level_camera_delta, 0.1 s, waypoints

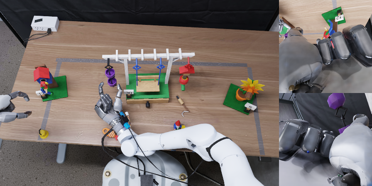R -133 975 508, 11 -56 82, 97 -11 -21, 65, tips -54 -127 238, -51 -203 238, -20 -146 137, 1 -146 132, 19 -154 122. L -434 873 361, 51 84 17, -35 3 94, 47, tips -39 142 234, -37 198 235, -8 146 136, 12 148 130, 31 153 121. Camera 1133, 0 90 43, 100 0 0

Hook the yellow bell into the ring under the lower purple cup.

R498493474485502496502t500500500i500500500 L488541485500500500495t501502500i500500500m500500500r500500500
